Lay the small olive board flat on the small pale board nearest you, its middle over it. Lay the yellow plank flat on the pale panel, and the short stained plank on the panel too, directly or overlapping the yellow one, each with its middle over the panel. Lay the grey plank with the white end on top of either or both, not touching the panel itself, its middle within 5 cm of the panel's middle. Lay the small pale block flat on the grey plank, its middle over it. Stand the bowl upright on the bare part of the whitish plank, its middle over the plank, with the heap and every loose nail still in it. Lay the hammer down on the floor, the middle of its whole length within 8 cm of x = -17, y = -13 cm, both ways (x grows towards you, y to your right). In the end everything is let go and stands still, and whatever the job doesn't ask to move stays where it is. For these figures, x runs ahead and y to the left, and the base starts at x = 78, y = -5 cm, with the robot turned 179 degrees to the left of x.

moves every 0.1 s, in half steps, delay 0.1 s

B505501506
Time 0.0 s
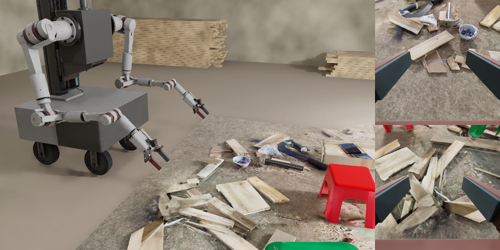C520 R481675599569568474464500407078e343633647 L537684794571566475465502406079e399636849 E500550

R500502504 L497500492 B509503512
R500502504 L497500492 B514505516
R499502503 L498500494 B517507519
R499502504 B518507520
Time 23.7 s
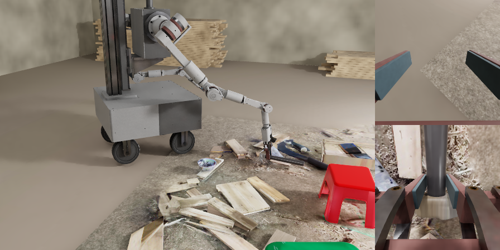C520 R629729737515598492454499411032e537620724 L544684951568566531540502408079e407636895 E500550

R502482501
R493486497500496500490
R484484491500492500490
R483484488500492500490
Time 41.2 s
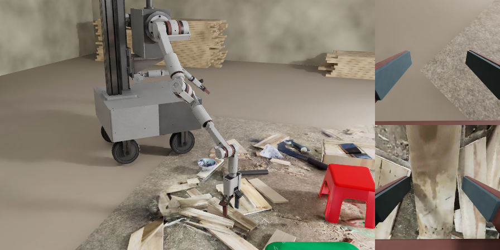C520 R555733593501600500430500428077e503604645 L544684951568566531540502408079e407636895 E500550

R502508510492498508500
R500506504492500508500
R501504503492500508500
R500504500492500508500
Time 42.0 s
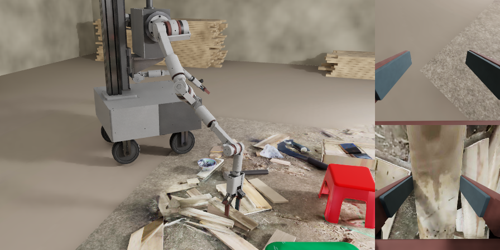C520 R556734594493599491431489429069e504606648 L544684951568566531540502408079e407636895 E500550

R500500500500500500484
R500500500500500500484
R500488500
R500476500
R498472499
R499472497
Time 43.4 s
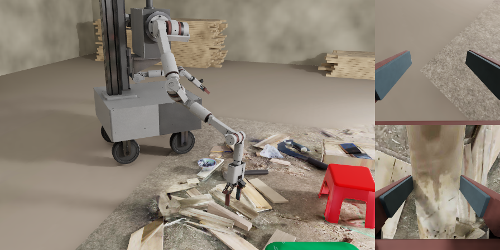C520 R556721596494599492429490430069e493605644 L544684951568566531540502408079e407636895 E500550

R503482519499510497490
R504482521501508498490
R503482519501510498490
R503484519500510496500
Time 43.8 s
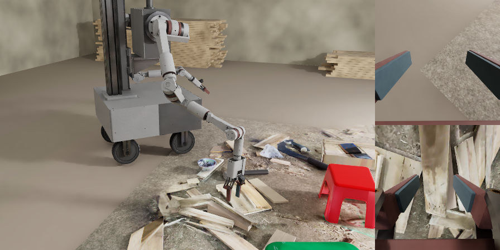C520 R557717600495600492424491436053e489606645 L544684951568566531540502408079e407636895 E500550

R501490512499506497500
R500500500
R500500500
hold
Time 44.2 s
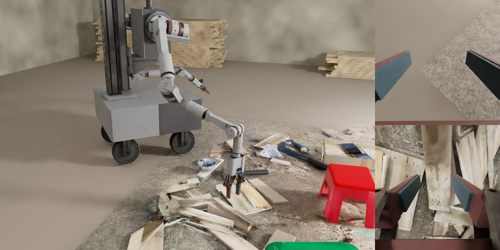C520 R557715602496600493421492439051e487606645 L544684951568566531540502408079e407636895 E500550

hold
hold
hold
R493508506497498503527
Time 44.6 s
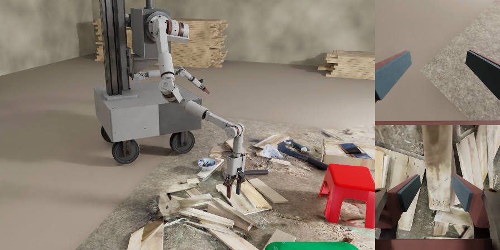C520 R558715602496600492421492439051e487606645 L544684951568566531540502408079e407636895 E500550

R485516509492498508527
R484518512492498508518
R488516512493496506500
R487516510493496506500
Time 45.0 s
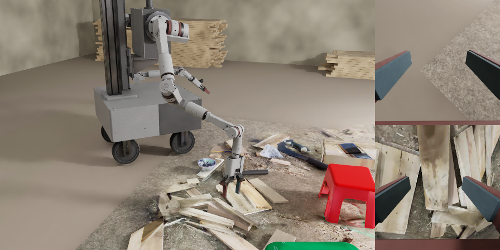C520 R554719604491599487423484438078e486608646 L544684951568566531540502408079e407636895 E500550

R490514509493498506500
R492510509496498505500
R492508508497498503500
R491510505496498505500
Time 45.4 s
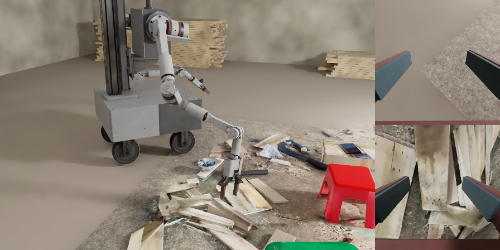C520 R552721606488598483425480438078e486609648 L544684951568566531540502408079e407636895 E500550

R492510508496498505500
R495508507
R493508506497498503500
R494506504
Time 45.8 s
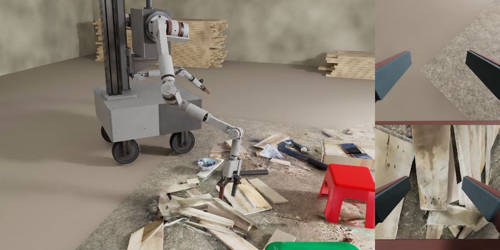C520 R550723607485597480426476437078e486610649 L544684951568566531540502408079e407636895 E500550

R496504505499500502500
R494504504497500503500
R496506505
R496506505499498502500
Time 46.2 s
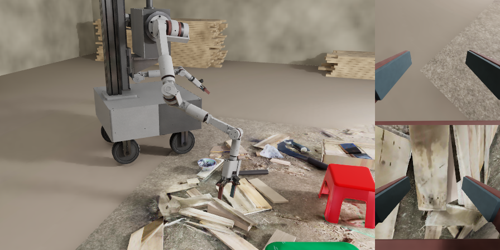C520 R549724607484596478426473438078e486611650 L544684951568566531540502408079e407636895 E500550

R497506503498498504500
R497506503
R496504505497500501500
R494504504497500503500
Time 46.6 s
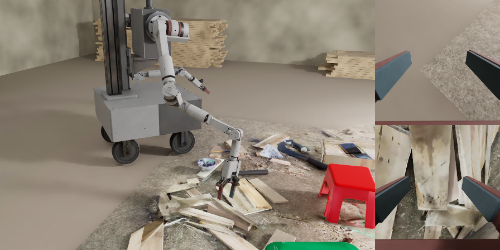C520 R548725608482595476427471438078e487612651 L544684951568566531540502408079e407636895 E500550

R496506505497498503500
R498506504
R497504503
hold
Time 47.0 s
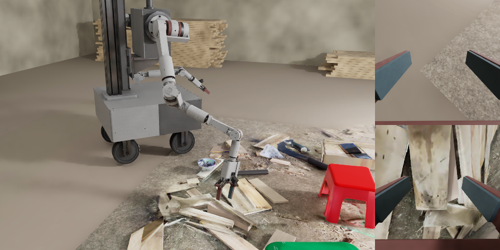C520 R547726609481595474428469438078e487613652 L544684951568566531540502408079e407636895 E500550

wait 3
R500510500
R500524500
R500528500
R499526502
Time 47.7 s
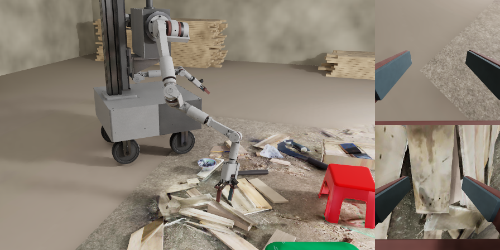C520 R547730609481595474428469438078e488613653 L544684951568566531540502408079e407636895 E500550

R499522502
R501514503496500505500
R502508505494500508500
R503506503495500507500
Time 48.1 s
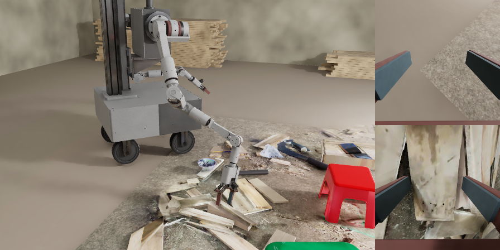C520 R547734609479594472429466438078e491615655 L544684951568566531540502408079e407636895 E500550

R500504500492500508500
R498502499492500508500
R500502500492500508500
R500502500496500505474
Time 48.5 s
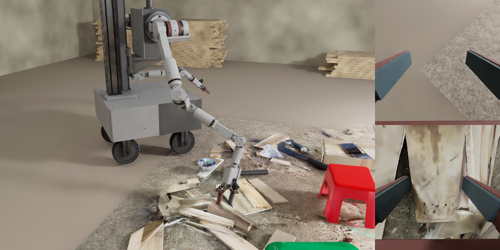C520 R547735609474591467431458441078e496616657 L544684951568566531540502408079e407636895 E500550

R503500503500500500474
R500498500500500500482
R500500500500500500484
R500500500500500500484
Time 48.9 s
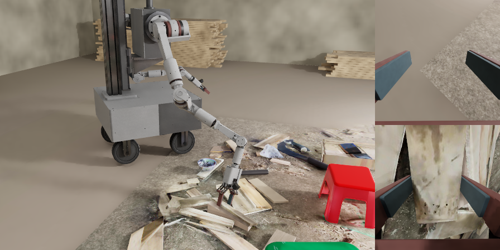C520 R547735609473590466432457441069e497617658 L544684951568566531540502408079e407636895 E500550

R500500500500500500484
R500488500
R500476500
R501472498
R499472497
R499472497
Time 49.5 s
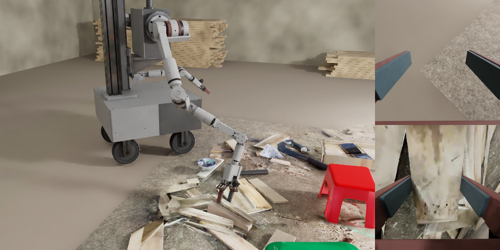C520 R547730610472590466432457441069e495616656 L544684951568566531540502408079e407636895 E500550

R500472500
R501472498
R501472498
R501482498
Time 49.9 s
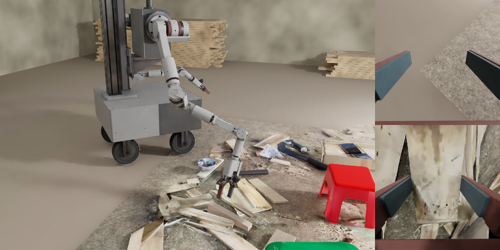C520 R547724610472590466432457441069e492614654 L544684951568566531540502408079e407636895 E500550

R499494497
hold
hold
hold
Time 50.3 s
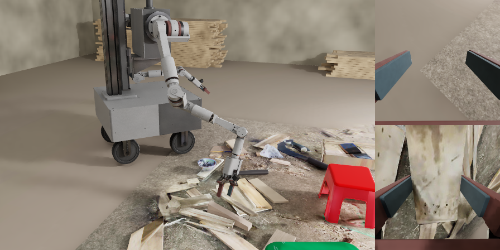C520 R547723609472590466432457441069e490614654 L544684951568566531540502408079e407636895 E500550

R510512528505506493490e496508509
R529536593515520476490e471524531
R547546653525534458490e444540554
R546536670529544454490e427542568
R537516640526546461490e431534564
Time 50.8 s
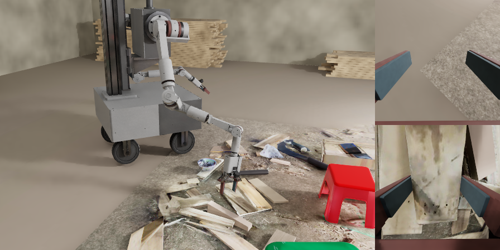C520 R555729632489598482414482452069e484619661 L544684951568566531540502408079e407636895 E500550

R521504586518530475490e453520543
R505500533506510492490e479508519
R497500507
hold
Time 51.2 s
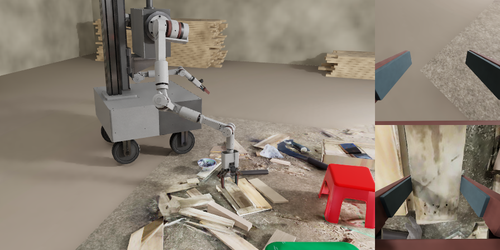C520 R559731648502600493405500468069e475624669 L544684951568566531540502408079e407636895 E500550

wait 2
R500512500
R497524501
R497526503
R498522504
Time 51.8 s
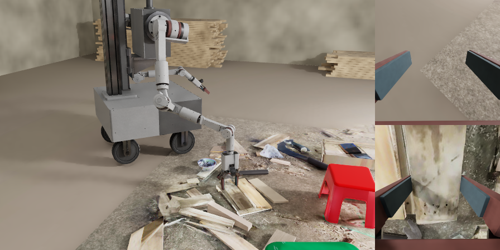C520 R559733648502600493405500468069e476624670 L544684951568566531540502408079e407636895 E500550

R499514502
R500510500
R500506500500500500514
R500502500500500500511
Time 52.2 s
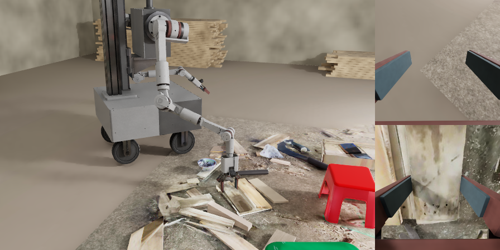C520 R559737648502600493405500468069e477625671 L544684951568566531540502408079e407636895 E500550

R500500500500500500509
hold
hold
hold
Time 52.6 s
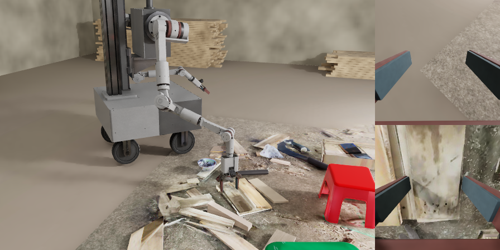C520 R559737648502600493405500468077e477625671 L544684951568566531540502408079e407636895 E500550

hold
R500488500
R500476500
R500472500
R500472500
R501472498
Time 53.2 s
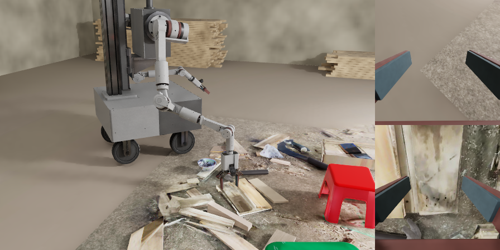C520 R559732649502600493405500468077e475624670 L544684951568566531540502408079e407636895 E500550

R501472498
R501472498
R501472498
R500482500
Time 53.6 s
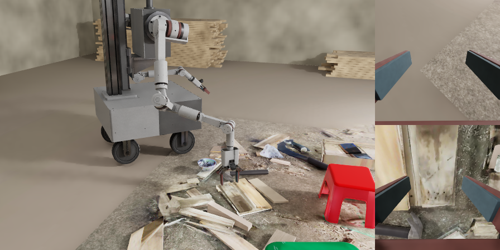C520 R559726649502600493405500468077e473623668 L544684951568566531540502408079e407636895 E500550

R492488494501504498500
R482486490503506499500
R479484489502506501500
R481484488500508500500
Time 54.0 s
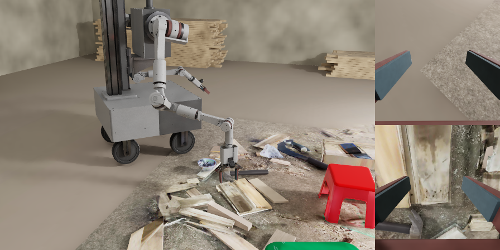C520 R557723647503600494405501470077e471622667 L544684951568566531540502408079e407636895 E500550

R481484488500508500500
R479482489502508501500
R479482489502508501500
R481484488502506501500
